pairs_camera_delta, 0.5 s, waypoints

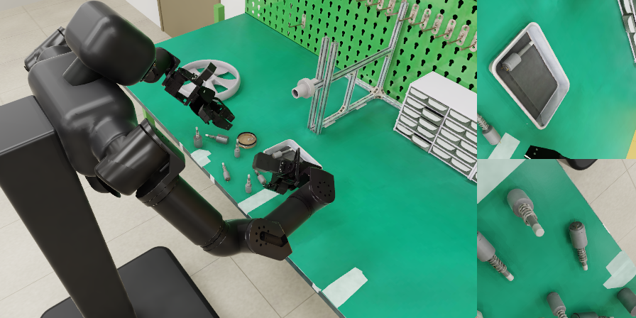R 102 65 1330, -41 14 90, 22 -94 25, 48. L -32 -129 1404, 80 55 22, -20 61 -77, 29. Camera 1059, 0 -71 -71

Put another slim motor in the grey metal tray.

R: position x=-17 y=+39 z=-19 rotation rx=-1.8 ry=-9.2 rz=+33.0 grip=+1 | L: position x=-28 y=+17 z=-30 rotation rx=-5.0 ry=+24.3 rz=-5.3 grip=+1
